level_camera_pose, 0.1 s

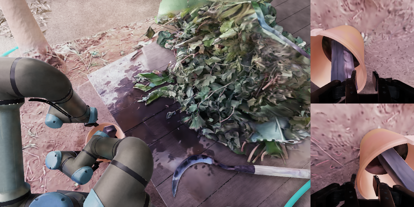R -262 1180 283, 40 88 25, -22 -17 96, 36. L -306 1167 489, 44 89 -10, -21 21 95, 35. Camera 949, 3 88 47, 100 -3 0
R434795321540588525478483596036 L424792372544589490479521595035

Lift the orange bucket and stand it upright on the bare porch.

R438801321540588525479483596036 L427798372544589490480520596036
